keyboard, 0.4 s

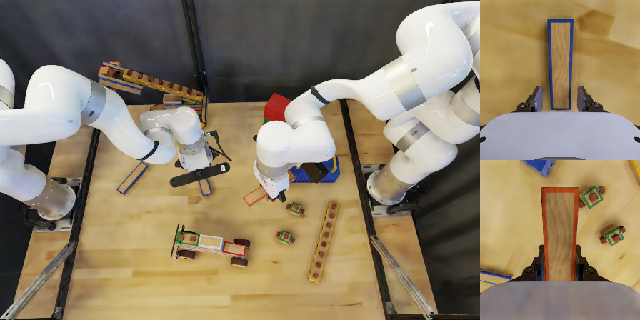R 67 834 313, 1 100 0, 54 0 -84, 31. L -155 951 438, 0 100 1, -96 0 -29, 47. Camera 988, -2 90 44, 100 2 0

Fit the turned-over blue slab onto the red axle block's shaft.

R> x11 L> f3
